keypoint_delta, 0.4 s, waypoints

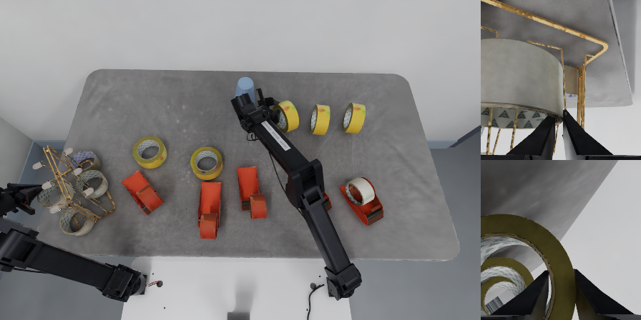R 150 807 593, 62 43 65, -31 -64 71, 19. L -613 802 275, 39 63 67, -88 5 46, 5. Camera 907, 1 91 42, 100 -1 0

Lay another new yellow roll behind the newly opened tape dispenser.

R506470490474511513491533486 L502531504515495496505495499
